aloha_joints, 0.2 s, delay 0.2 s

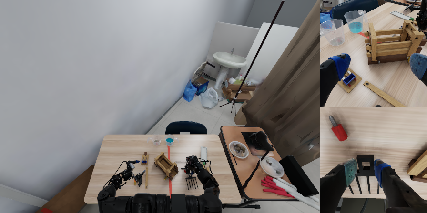R joints 41 21 -52 47 51 -12 -78, 291 -168 32, -17 -2 -99, 10 -99 0, 22. L joints -17 -71 59 70 -34 -35 -51, 283 218 187, 60 -78 -20, -79 -61 -1, 79. Camera -109 75 1221, 70 2 -71, 3 -100 1
[-0.292, -1.240, 1.036, 1.219, -0.596, -0.609, -0.887, 0.85, 0.720, 0.366, -0.901, 0.825, 0.884, -0.212, -1.365, 0.23]

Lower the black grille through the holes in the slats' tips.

[-0.292, -1.240, 1.036, 1.219, -0.596, -0.609, -0.887, 0.86, 0.760, 0.532, -0.885, 1.367, 0.946, -0.407, -1.483, 0.00]
